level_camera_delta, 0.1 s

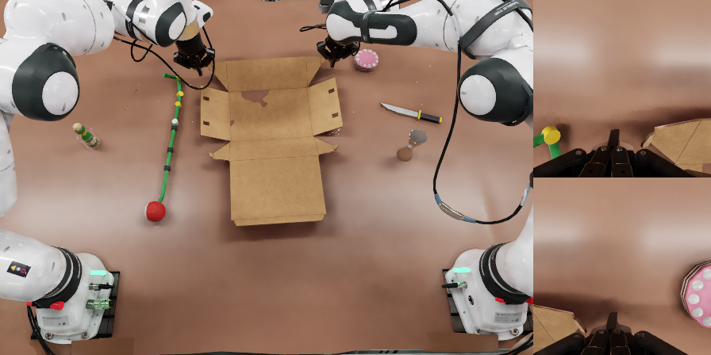R 198 978 785, -6 100 -2, 100 6 6, 0. L -223 977 756, 7 100 -1, 100 -7 6, 0. Camera 1020, -1 93 37, 100 1 0

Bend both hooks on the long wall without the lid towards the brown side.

R485496503502500502499 L515500506502500499499
